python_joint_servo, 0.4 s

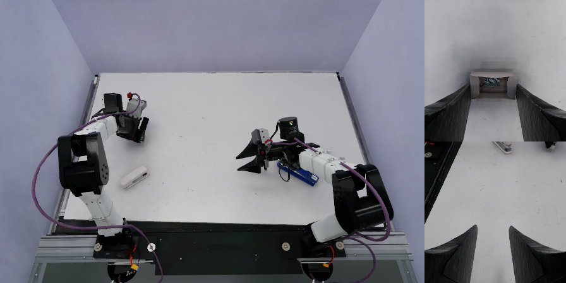R joints 14 87 42 -1 -76 -44, 249 -76 125, -9 98 -18, 100 9 -1, 43. L joints 7 110 71 -23 16 24, 423 322 25, 48 -21 -85, -38 -92 2, 54. Camera -157 10 951, 51 1 -86, -1 -100 -1
right.servo_j([0.248, 1.518, 0.738, -0.024, -1.330, -0.775])
right.gripper.move(0.043)
left.servo_j([0.120, 1.919, 1.237, -0.405, 0.273, 0.427])
left.gripper.move(0.054)

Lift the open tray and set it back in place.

right.gripper.move(0.042)
left.servo_j([0.115, 1.935, 1.232, -0.393, 0.266, 0.425])
left.gripper.move(0.043)
